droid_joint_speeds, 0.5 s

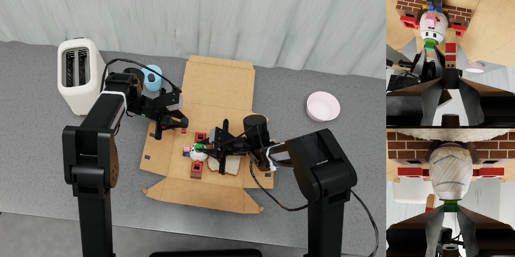R joints 17 128 55 34 -58 -37, 368 16 100, 13 93 -34, -99 14 0, 18. L joints -6 134 105 -62 56 85, 424 69 166, -12 -82 -55, 99 -5 -13, 24. Camera 60 52 956, 40 -2 -92, -2 -100 1

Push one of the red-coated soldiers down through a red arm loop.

[0.00, 0.00, 0.00, 0.00, 0.00, 0.00, 1.00, -0.02, 0.05, -0.02, 0.04, 0.03, 0.16, 1.00]
